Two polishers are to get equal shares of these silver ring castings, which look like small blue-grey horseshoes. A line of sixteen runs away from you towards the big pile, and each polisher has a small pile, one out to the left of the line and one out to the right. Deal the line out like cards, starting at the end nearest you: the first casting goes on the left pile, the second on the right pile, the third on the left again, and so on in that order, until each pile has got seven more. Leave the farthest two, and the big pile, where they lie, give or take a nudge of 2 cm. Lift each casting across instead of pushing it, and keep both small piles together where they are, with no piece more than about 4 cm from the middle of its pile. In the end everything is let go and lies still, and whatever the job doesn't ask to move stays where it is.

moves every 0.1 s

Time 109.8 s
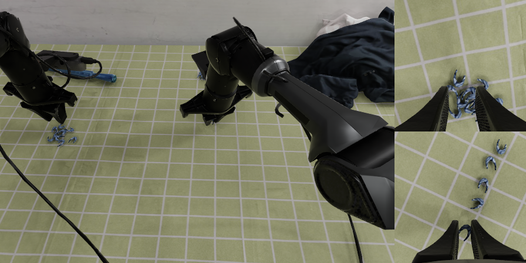C547 R504624377489594531592498539013 L422623378506599514597498475023

R498494503 L499497501
R499496503
R500497502
hold
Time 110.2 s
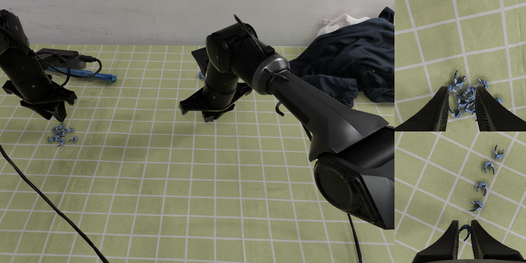C547 R503623378488594532592498539013 L422623378506599514597498474023

hold
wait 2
R509499497499500500490 L510498501
R518497495498500500490 L520496502501501499500
R527495492496501499490 L531495503503502499500
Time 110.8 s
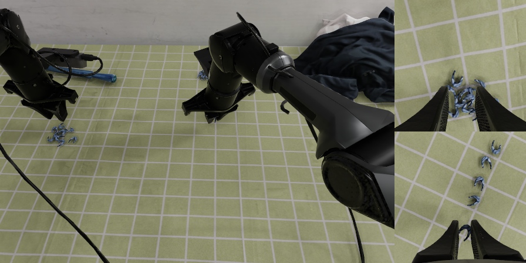C547 R506622376489594532592498539013 L424622378506599515597498476023

R536495493495502499490 L542494503504505499500
R540496491494502498490 L547496504504505499500
R541498490494501498490 L548499504504505499500
R540499489494501499490 L547501504504505498500
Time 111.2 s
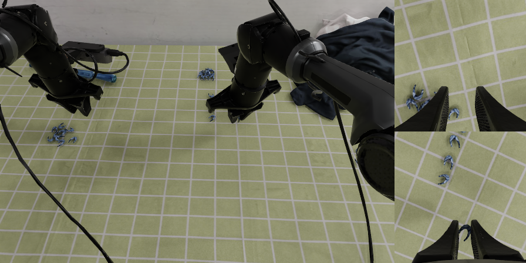C547 R518619373492596527593497537013 L437619379508598519596498470023

R539500489494501499490 L546501503504505499500
R539500489494502499490 L546501504504504499500
R539501489494502499490 L547501504504504498500
R540501488494501499490 L547501504504504498500
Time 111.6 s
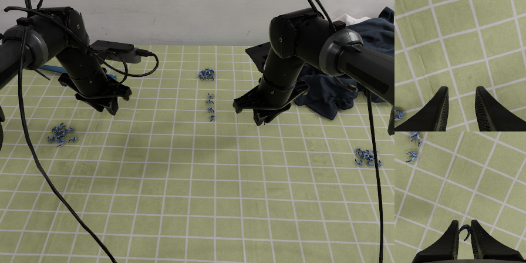C547 R531618370494597522594498534013 L452619380510597522594497466023

R540502488494501499490 L546501505505505499500
R540502487494501499490 L546502506505505499500
R539503487493501499490 L546505507505505499500
R539504487493501499490 L546507506505504499500
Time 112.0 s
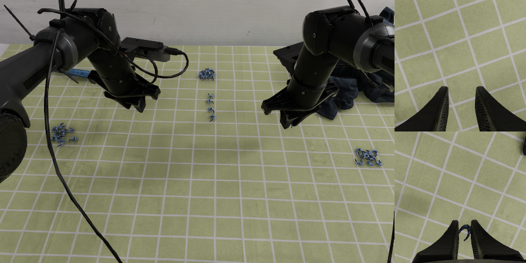C547 R544618367496598518594498533013 L466618380514596526592497461023

R540505485492502499490 L545507506505504499500
R540505483492502498490 L546508506505505499500
R540506483492502498490 L546508506505505499500
R540507483492501499490 L546509506505505499500
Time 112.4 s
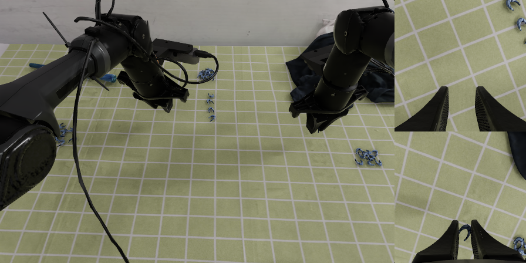C547 R556618363499599513595497531013 L481619382517594529590497457023

R540507483491501499490 L546510506504505499500
R537508483492501500490 L543510505504504499500
R532508484494501500490 L538511504504504499500
R526508485495501500490 L531511502503503500500
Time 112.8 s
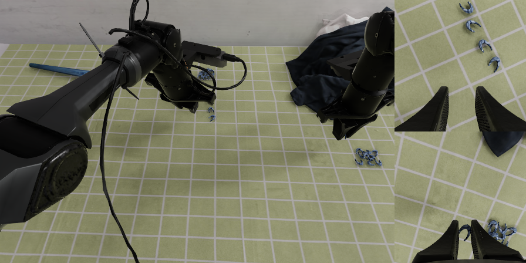C547 R568620360500600508596497529013 L494621383520592533588497453023

R520508488495501501490 L526511502502503500500
R516508491495501501490 L521510502502502500500
R514507492496500501490 L517510501
R511508491496500501490 L514510500501502500500
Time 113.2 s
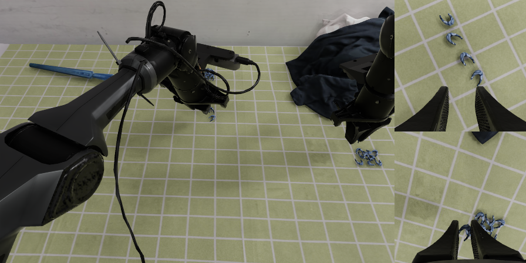C547 R574621358501600506596497528013 L500622384521591534588497452023

R509509491495500501490 L513510499
R508508492495500501490 L512510499
R508508492495501500490 L513510500501502501500
R508509492494501500490 L513510500
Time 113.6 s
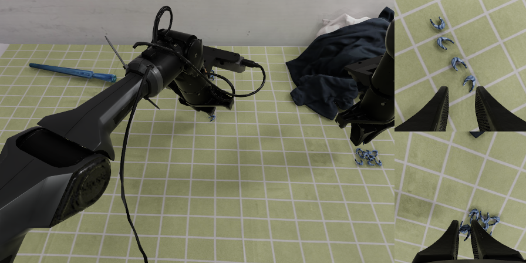C547 R576621358501600505596497528013 L502624384522591535587498451023

R507510492494501501490 L511509499501502501500
R505509493495500501490 L507508498
R504507494496500501490 L505507498
R502506495496500501490 L504507499
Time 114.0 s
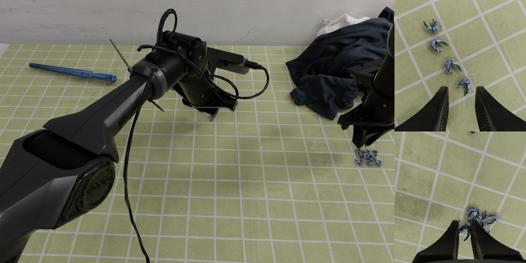C547 R577622357501600503596498528013 L504624384522591535587498451023

R502506495496500501490 L504507499
R502506495496500501490 L504507499
R502506494496500501490 L503506499
R501505495497500501490 L502505499
R500503497 L501504499
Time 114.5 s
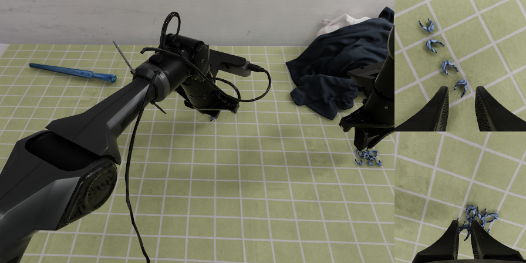C547 R578623356501600501596499528013 L505625383522591535587498450023

R499502499 L500503500
hold
hold
hold
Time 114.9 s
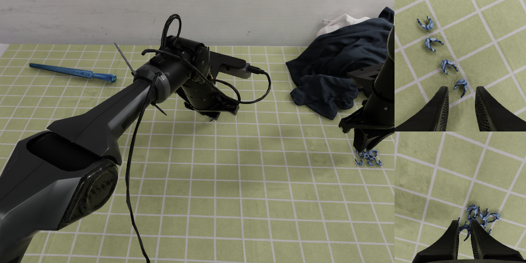C547 R577624356501600500596500528013 L505626383522591535586499450023

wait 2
R500502500 L501504502
R500504500 L502509504
R500506500 L503512506501500499500
R500508499 L503511506
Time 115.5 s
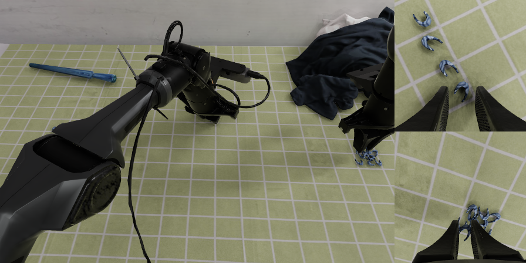C547 R577624355500600500596500528013 L505630384521591535587499450023

R500509499 L503507505
R500509500 L502504504
R500508500 L501503502
R500507500 L501503501
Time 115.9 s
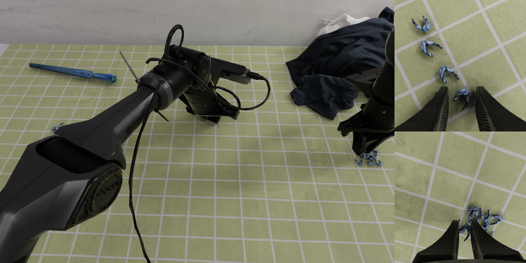C547 R577626355500600499596500528013 L505631385522590536587499450023

R500506500 L500503500
R500505500 L500503500
R500504501501500500514 L500503500500500500477
R500503501501500500512 L500503500500500500477
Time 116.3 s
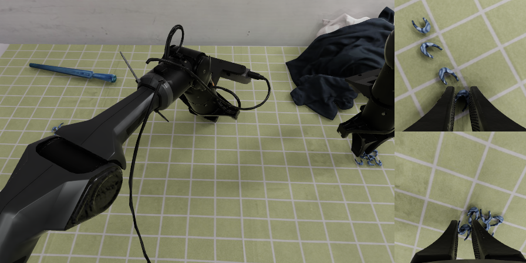C547 R577627355500600499596500528019 L506631385523590537587499450012

R500502500500500500509 L499503500500500500489
L499503499500500500489
L499503499500500500489
L499503498
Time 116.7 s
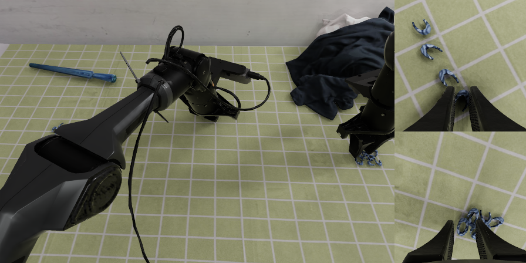C547 R577627355500600500596500528024 L506631386523590538587499450012

R500489500501500500500 L499486499500501500490
R500478500502500500500 L498469499501501499490
R500480500 L499471499
R500483501 L500474501503500498490
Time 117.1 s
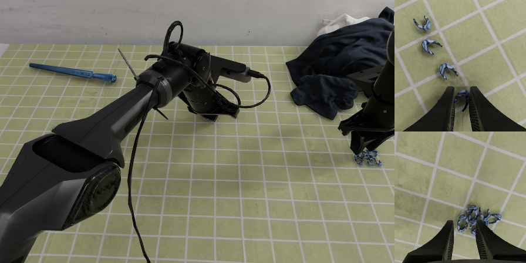C547 R577624355500600501596499528024 L505629384522591536586499450012

R500488501 L502478503503500498490
R500491501 L502482503503500498490
R500491501 L502485503503500498490
R500492501 L501486503
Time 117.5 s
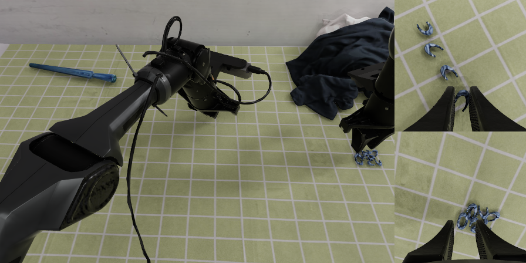C547 R577623356500600501596499528024 L505626385523590537586499449012

R500495500 L501488503
R500498500 L501491502
L501495501
L501497501
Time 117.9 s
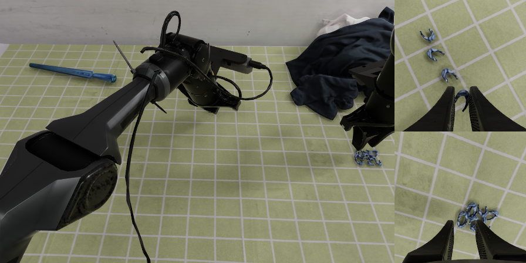C547 R577622356501600502596499528024 L506623385524589538586499449012

hold
hold
hold
R492498503501499500500 L491500498499499500490
R484497507502499501500 L481498496498498501490
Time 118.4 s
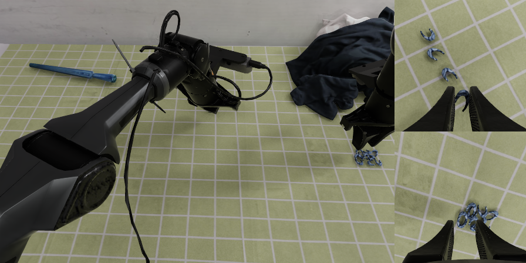C547 R577621356500600502596499528024 L505623384524589538586499450012

R474495511504498502500 L469496496497495502490
R466495514505496502500 L460493497496494502490
R462497515506496502500 L457493497496493502490
R461499515506496502500 L456495496496493502490
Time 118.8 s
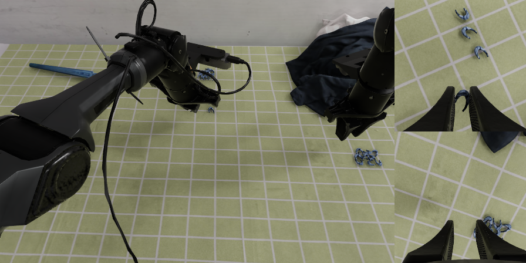C547 R568618360499600508595499532024 L493621383519591536589499455012

R461502516506497503500 L457497494495493502490
R461502518507497503500 L457498494495493502490
R462503518507497503500 L457498494495493502490
R462503518507497503500 L457499493495493502490
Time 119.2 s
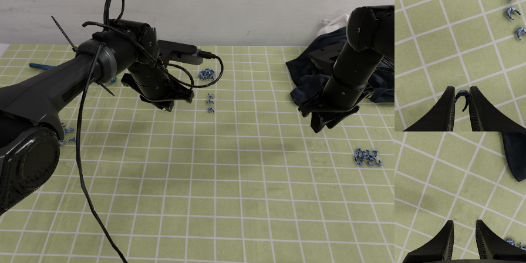C547 R557618365496599514593499536024 L479619382515593533593499463012

R461503518507497503500 L457500492494493502490
R461503518507496503500 L457501490493494502490
R460503518507496503500 L456502490493494502490
R460504518507496504500 L456502489493494502490
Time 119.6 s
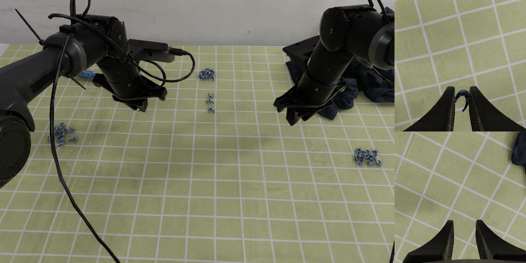C547 R545617370492598521591499541024 L465619381511595530595499470012

R461504518507497504500 L456502489493493502490
R461505518507497504500 L457502489492493502490
R460505518507497504500 L457503489492493501490
R460505518507497504500 L457504488492493501490
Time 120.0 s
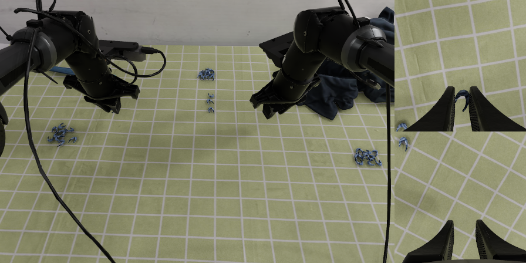C547 R534618376488596527590499544024 L451618379507597525597499478012

R460505517507496504500 L457504488493494501490
R460506517507496504500 L457505488493494501490
R460507517507496504500 L458505489492494501490
R460508517507497504500 L458506489492493501490
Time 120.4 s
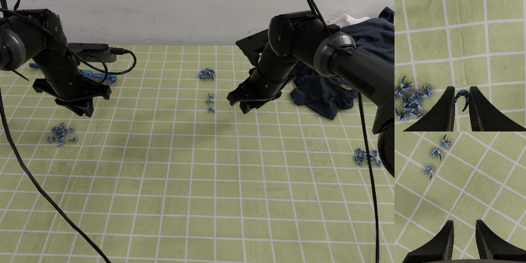C547 R523619382484593533587498548024 L437619377504598520599499485012

R461508516506497504500 L460507489492494501490
R465508514506497504500 L465508491493495500490
R471508511505498503500 L471508493494496500490
R476508509504498503500 L477509494495496500490
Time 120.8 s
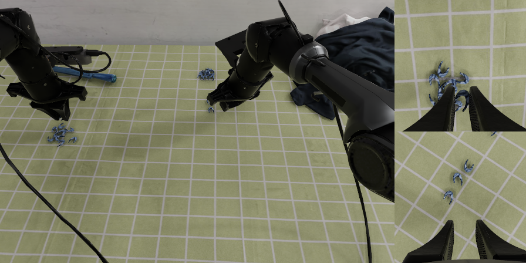C547 R513621386480591537586498552024 L426620375503599516600499491012

R480507508504499503500 L482508494495497500490
R483506507503499502500 L485508495496498500490
R484505506503499502500 L487507495496498500490
R486505505502499502500 L489507496496498500490
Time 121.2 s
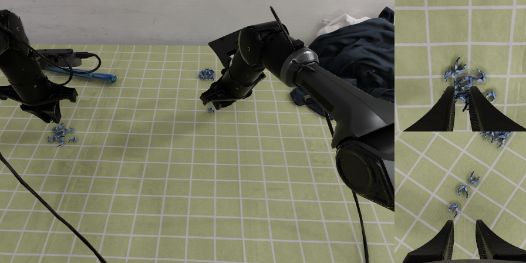C547 R510622388478589540585498552024 L421621375502599514600499494012

R487507503 L490507496496498500490
R487507502502499502500 L490508496496499500490
R487508501 L490508496496499500490
R489508501 L492507496497499500490
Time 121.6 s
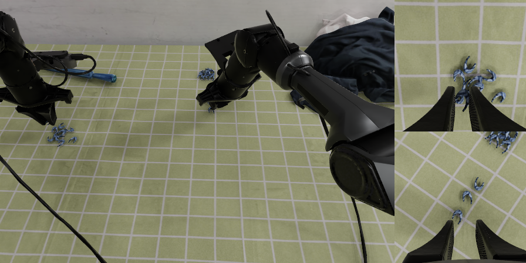C547 R508623389477588541585498553024 L419622374502599512600498495012

R491506501 L494506496497499500490
R492504500 L496505497
R493503500 L498505497
R493502501 L498505497
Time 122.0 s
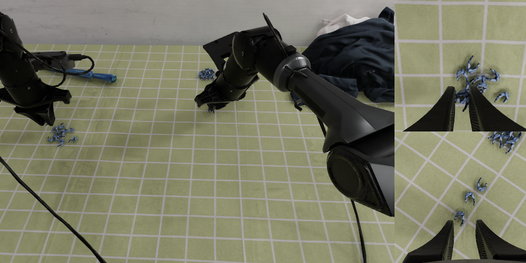C547 R507624389476588541585498553024 L418622374502599512600498496012

R494502501 L498505497
R496502500 L498504497
L498502498
hold
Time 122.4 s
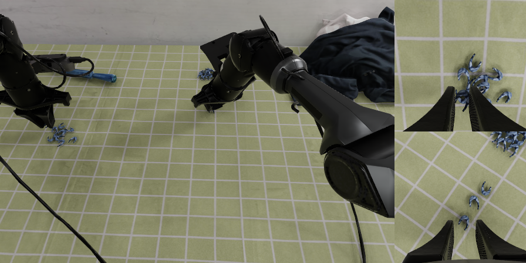C547 R505624390475588541585499553024 L418624374502599510600498496012

hold
hold
hold
hold
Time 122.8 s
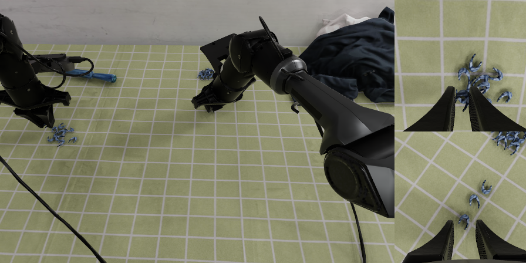C547 R506625389476588541585499553024 L418624374502599510600498496012

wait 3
R499504502 L500502500
R497510504 L500505500
R497513505 L500507499
R497516505 L500509499
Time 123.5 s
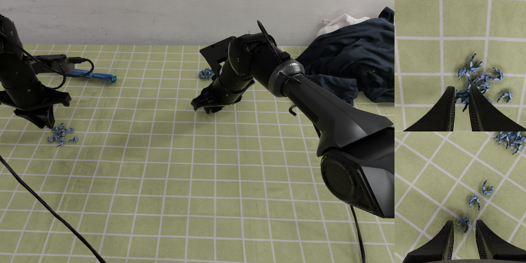C547 R505628390476588541585499553024 L418624374502599510600498496012

R497513504501500501500 L500509499
R498510503 L500510500
R499506502 L500509500
R499504500 L500508500
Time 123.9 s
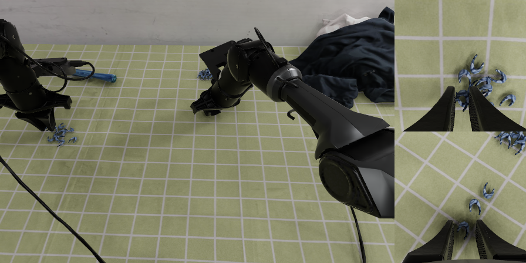C547 R505630391475587543585499553024 L418626374502599510600498496012

R500504499 L500506499
R500504498 L500504499
R500504498499499499476 L500504500500500500514
R500504498499499499476 L500503500500500500513
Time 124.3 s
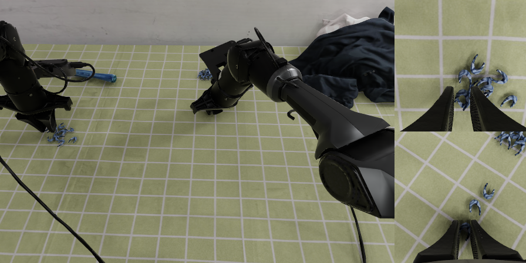C547 R505630391475587543585499553012 L418627373502600509600498496019

R500504498499500499489 L500503500500500500510
R500504499499500499489 L500502500
R500504499499500500489 L500502500
R500503498
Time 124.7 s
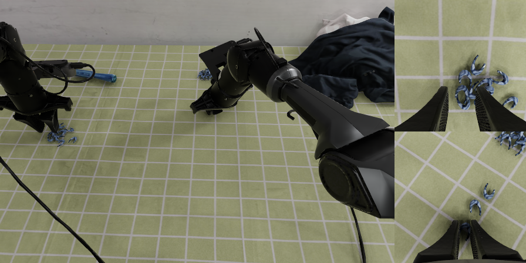C547 R505630391475587543585499553012 L418627373502599510600498497024

R500486499501500501490 L500490500501500500500
R500470499502500502490 L500479500502500500500
R500472499 L500480500
R500475501503500502490 L500482500
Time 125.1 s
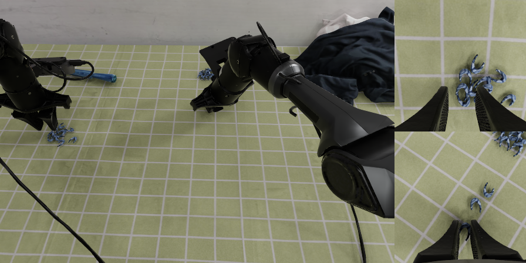C547 R505627390474587542585499553012 L417625374502599511600498497024

R499482503503500501490 L500486500
R500487502 L500489500
R500489502 L501492501
R500490502 L501495501
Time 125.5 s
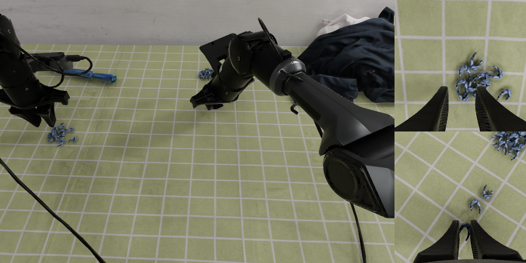C547 R505625390474587543585499553012 L417622373502599511600498497024

R500490502 L500498500
R500492502
R500496502
R500498501
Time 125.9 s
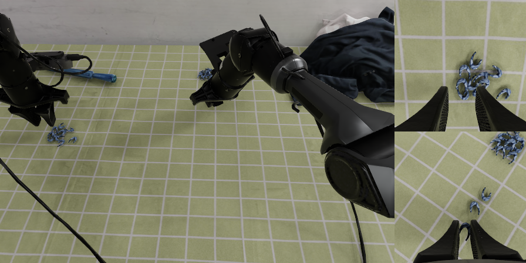C547 R504623391474586544585499553012 L417622373502599511600498496024

R500498501
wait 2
R509498496499501499490 L501497498501500500540
R518496491497502499490 L501493496502500500540
R529495486495504497490 L502490493504500500540
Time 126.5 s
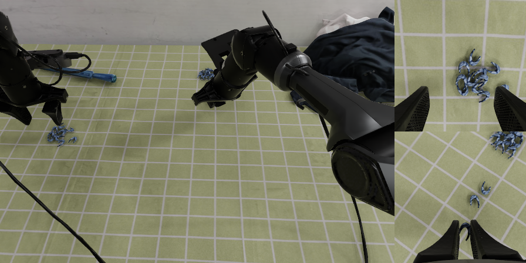C547 R506622388475587542585499552012 L418620372502599512600498496064

R538495486495506497490 L503489493505500500540
R543497485494507496490 L503489492506500500529
R545498485494507496490 L504489492507500499512
R546499484493507495490 L505489491507500499500
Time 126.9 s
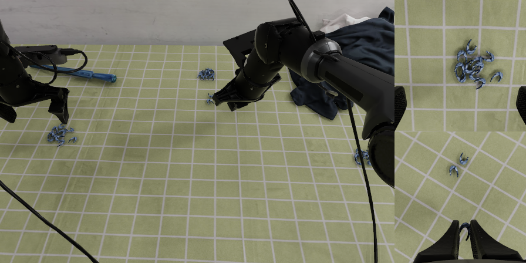C547 R518619382480591537588500547012 L418615369502598518600499496099

R546501483493507495490 L505490491507500499500
R547502481492507495490 L505490490507500499500
R547504480491508495490 L505491490507500499500
R547504479490508495490 L505492490507500499500
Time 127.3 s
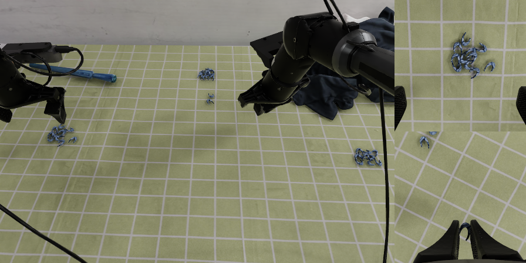C547 R532617376486594532591499541012 L419611365503597525600499495099

R546505478490507495490 L505492489507499500500
R546505477490507496490 L505493489506499500500
R546506477490507496490 L506493488506499499500
R546506477490507496490 L506494488507500499500
